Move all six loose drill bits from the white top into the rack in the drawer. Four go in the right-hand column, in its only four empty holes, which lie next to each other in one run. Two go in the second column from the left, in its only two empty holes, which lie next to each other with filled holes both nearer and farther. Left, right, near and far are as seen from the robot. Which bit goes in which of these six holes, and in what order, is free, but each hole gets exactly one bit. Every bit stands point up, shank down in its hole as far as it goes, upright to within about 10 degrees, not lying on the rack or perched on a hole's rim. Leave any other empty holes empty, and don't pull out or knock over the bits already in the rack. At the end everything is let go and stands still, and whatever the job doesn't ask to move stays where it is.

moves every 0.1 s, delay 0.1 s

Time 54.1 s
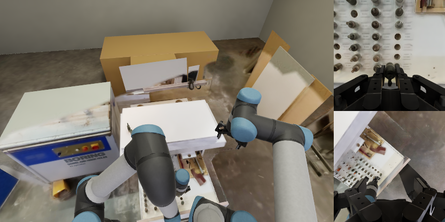C546 R572671360500600497578498437085 L520787337500600500598500519017

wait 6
L504510501
L513533504
L520555505
L518553505
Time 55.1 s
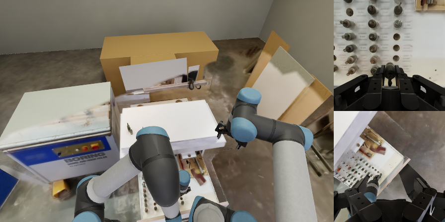C546 R572671360500600497578498437085 L522794338500600500598500519017

L509529502
L503507501
hold
hold
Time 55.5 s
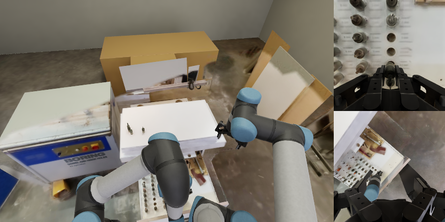C546 R572671360500600497578498437085 L525805339500600500598500519017

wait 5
L501500500
L501501500
L501502500
L500503500
L500504500
L499504499
L499505499
